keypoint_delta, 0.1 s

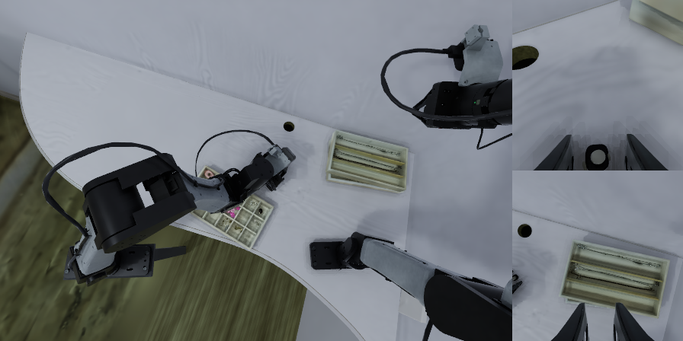R 338 355 233, 1 88 47, 100 -1 -1, 19. L 128 656 231, 69 44 58, 64 0 -77, 34. Camera 668, 7 95 29, 100 -7 0

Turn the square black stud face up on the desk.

R500500500 L500506500495502505502502496
